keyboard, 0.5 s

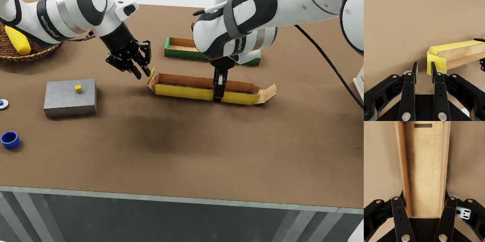R 132 712 744, 0 100 0, -13 0 -99, 54. L -82 670 770, 47 88 -3, 88 -47 -12, 28. Camera 721, 3 75 66, 100 -4 0

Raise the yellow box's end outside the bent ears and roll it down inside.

R> x6 L> d1 r1
